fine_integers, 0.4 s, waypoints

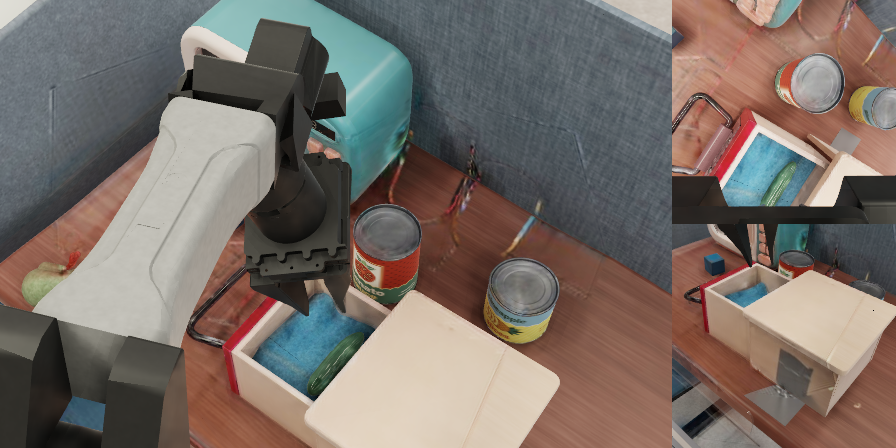R 286 74 135, 27 -12 -96, 57 -78 26, 29. Camera -11 -175 849, 43 34 -84, 62 -78 0
28582,7375,13497,27722,9262,3212,2932

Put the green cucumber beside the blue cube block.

28049,7393,12273,27459,2759,2237,3042
